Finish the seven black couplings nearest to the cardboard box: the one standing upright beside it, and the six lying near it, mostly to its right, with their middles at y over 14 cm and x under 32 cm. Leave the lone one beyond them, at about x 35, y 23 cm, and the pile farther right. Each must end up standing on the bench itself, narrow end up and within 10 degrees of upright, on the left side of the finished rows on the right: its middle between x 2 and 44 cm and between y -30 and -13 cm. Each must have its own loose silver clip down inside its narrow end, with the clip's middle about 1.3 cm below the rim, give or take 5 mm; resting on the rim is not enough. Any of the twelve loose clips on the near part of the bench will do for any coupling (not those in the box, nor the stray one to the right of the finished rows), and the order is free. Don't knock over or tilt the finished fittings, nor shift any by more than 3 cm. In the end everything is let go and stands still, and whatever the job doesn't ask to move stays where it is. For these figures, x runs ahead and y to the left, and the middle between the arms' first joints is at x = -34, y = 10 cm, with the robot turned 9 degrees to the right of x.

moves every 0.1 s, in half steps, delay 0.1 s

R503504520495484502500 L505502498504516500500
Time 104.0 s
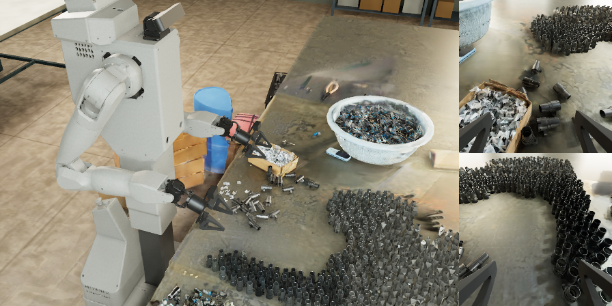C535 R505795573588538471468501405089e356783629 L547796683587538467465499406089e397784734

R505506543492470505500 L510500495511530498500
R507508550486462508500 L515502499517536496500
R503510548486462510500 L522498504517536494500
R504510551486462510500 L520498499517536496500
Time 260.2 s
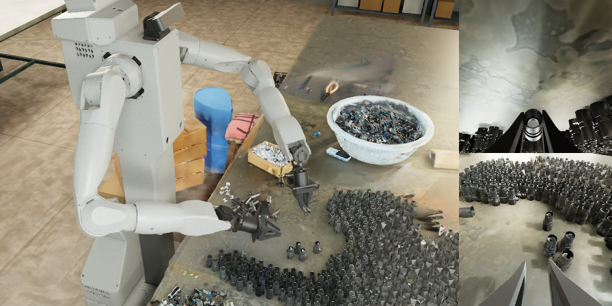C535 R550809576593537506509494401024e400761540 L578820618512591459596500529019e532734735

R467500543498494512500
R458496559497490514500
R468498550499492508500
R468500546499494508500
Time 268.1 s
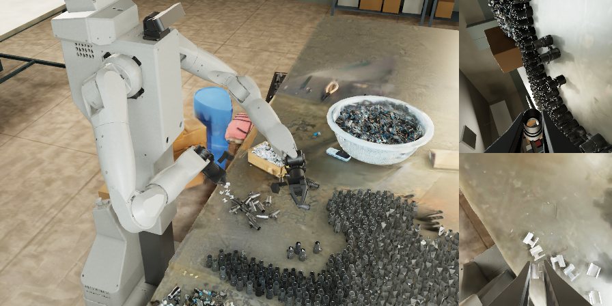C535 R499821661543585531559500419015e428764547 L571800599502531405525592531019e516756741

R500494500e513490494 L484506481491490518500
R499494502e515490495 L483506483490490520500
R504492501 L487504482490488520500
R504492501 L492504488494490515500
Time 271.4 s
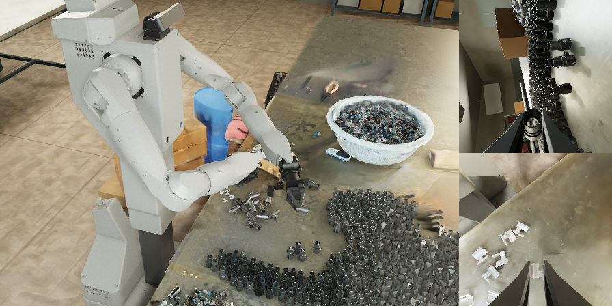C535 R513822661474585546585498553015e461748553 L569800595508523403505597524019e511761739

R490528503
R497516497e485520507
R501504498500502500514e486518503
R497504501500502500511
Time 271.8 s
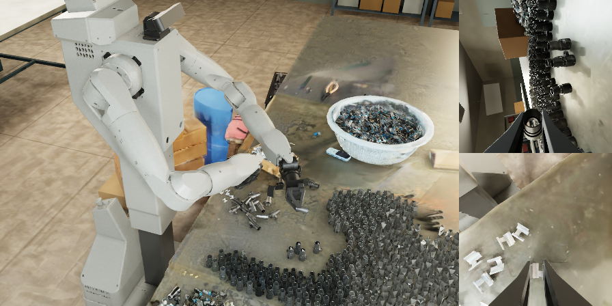C535 R513825662471585544583499555016e462750556 L569800595508523403505597524019e511761739

R493508497497500501507
R496506499
hold
hold
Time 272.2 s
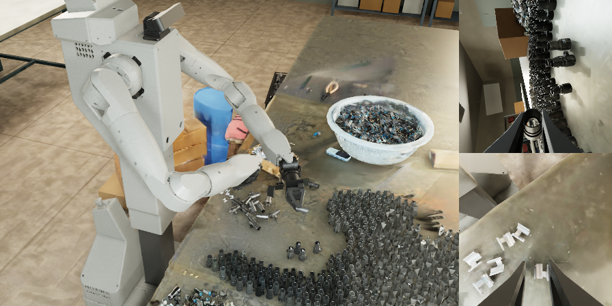C535 R512826662471585544583500555025e462751556 L569800595508523403505597524019e511761739

R500486500491498495500
R501472498481496488500
R500460500474496484500e512490502
R510456502472496479500e516492508
R509460505472498477500
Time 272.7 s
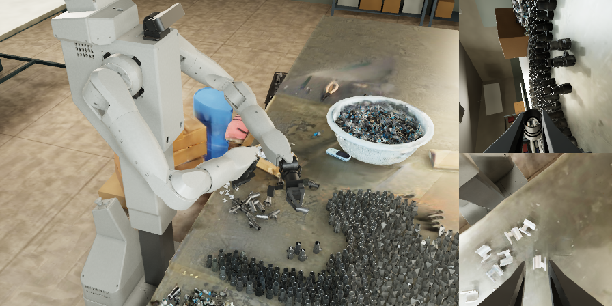C535 R512822660478593530583501556025e464749556 L569800595508523403505597524019e511761739

R495468502471496480500
R502464501472498479500
R513456499471500476500e523490517
R515470501478502479500e511506521
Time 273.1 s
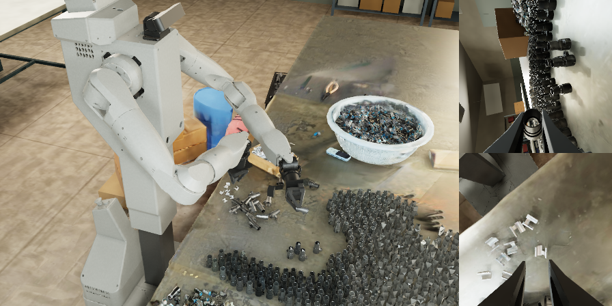C535 R512817659492599509583502556025e468746558 L569800595508523403505597524019e511761739

R499492513486502486500
R481524510493500497500
R490524509e484532515
R503512508e479534511
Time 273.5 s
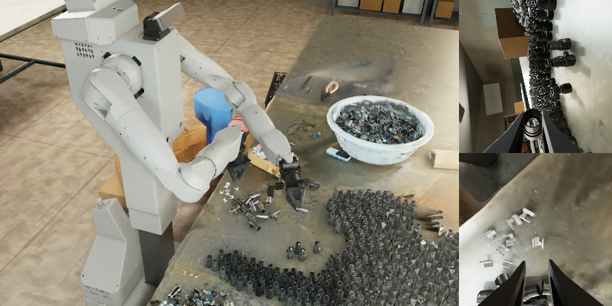C535 R512816660500600500584500555025e470747561 L569800595508523403505597524019e511761739

R494520504
R488522504
R497518503
R501510503e486522508
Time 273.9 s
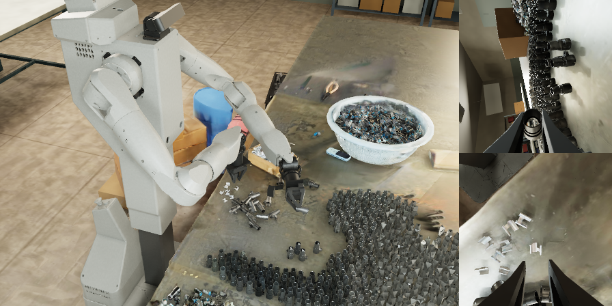C535 R512819661500600500584500554025e467751563 L569800595508523403505597524019e511761739

R500510504e483524511
R493516508
R490520505
R497510503
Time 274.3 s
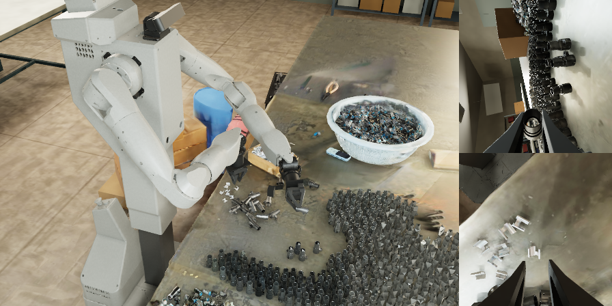C535 R512821661500600500584500554025e465754564 L569800595508523403505597524019e511761739

R502504501
hold
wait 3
R499508502
R497516501
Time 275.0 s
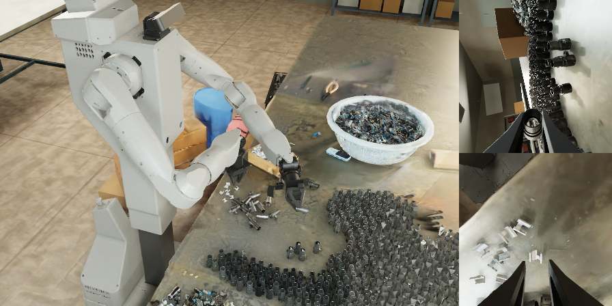C535 R512822661500600500584500555025e465755564 L569800595508523403505597524019e511761739

R495522502
R492526503
R492526503e481526512
R494524504e478528513
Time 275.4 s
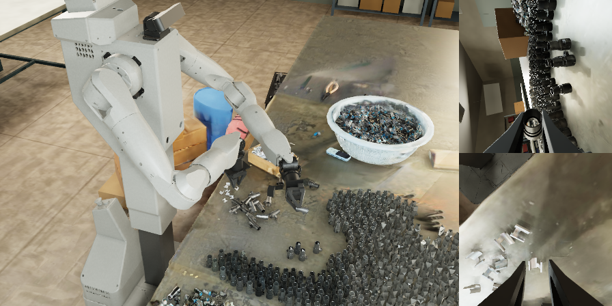C535 R512826661501600500584499555025e463757565 L569800595508523403505597524019e511761739

R490516505
R490508503
R497502501500498500495
R497502501500498500495
